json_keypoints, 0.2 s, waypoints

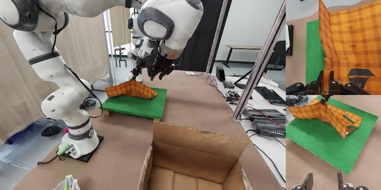R 373 -337 421, -31 47 -82, 84 55 0, 44. L 147 -42 281, -33 -37 -87, 3 92 -40, 12. Camera 456 -922 649, -22 84 -49, 97 25 0
{"right": {"points": [410.0, -394.2, 519.7, 345.7, -354.9, 420.9, 399.5, -319.9, 420.7]}, "left": {"points": [186.9, 2.3, 385.2, 147.8, -27.0, 274.5, 146.7, -56.2, 287.1]}}

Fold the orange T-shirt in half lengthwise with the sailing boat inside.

{"right": {"points": [410.0, -394.2, 519.9, 345.7, -354.7, 421.2, 399.2, -319.9, 420.9]}, "left": {"points": [188.6, 60.2, 378.5, 151.2, 17.9, 272.2, 150.5, 0.2, 281.4]}}
